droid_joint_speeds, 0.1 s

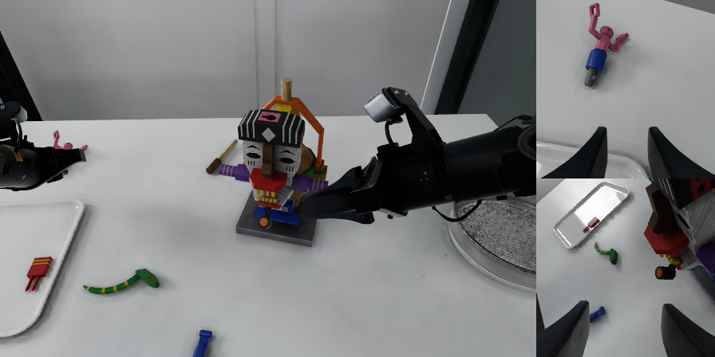R joints 7 87 -47 76 56 -83, 298 -85 185, 25 81 -52, 73 -52 -45, 47. L joints 7 109 -59 16 -6 -26, 485 350 84, 74 9 -66, 23 -97 13, 28. Camera -2 -21 470, 76 1 -65, 0 -100 -1

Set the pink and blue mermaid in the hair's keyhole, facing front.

[0.00, 0.00, 0.00, 0.00, 0.00, 0.00, 0.52, 0.15, 0.30, -0.05, 0.14, -0.49, 0.16, 0.71]
